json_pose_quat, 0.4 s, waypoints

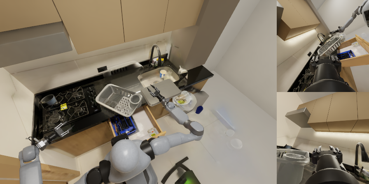R 533 -453 228, 85 37 37, 31 -92 22, 47. L 438 311 262, 48 -85 -23, -77 -28 -58, 49. Camera -142 -11 1185, 55 -26 -80, -42 -91 0
{"right": {"position": [0.533, -0.453, 0.228], "rotation": [0.072, -0.530, -0.180, -0.825], "gripper": 0.047}, "left": {"position": [0.438, 0.311, 0.262], "rotation": [0.132, 0.519, -0.587, 0.607], "gripper": 0.049}}

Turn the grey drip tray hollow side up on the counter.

{"right": {"position": [0.496, -0.496, 0.196], "rotation": [0.236, -0.560, -0.012, -0.794], "gripper": 0.048}, "left": {"position": [0.466, 0.230, 0.227], "rotation": [0.138, 0.426, -0.679, 0.582], "gripper": 0.048}}
